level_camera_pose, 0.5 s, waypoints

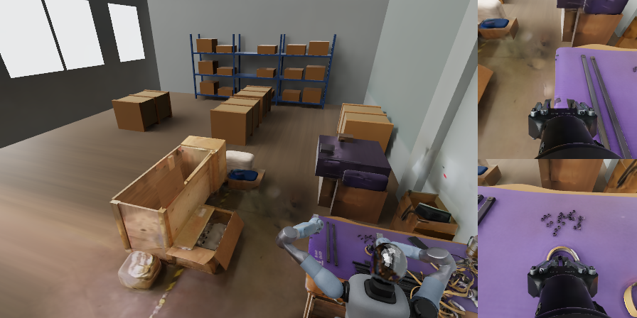R 1060 1561 1348, 13 82 55, 97 0 -23, 10. L 603 1451 1428, 18 82 54, 95 -1 -30, 42. Camera 1565, 0 47 88, 100 0 0
R765890587513582555597500477010 L651863607518582554595499470042

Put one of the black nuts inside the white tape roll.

R765889588513582556597500477000
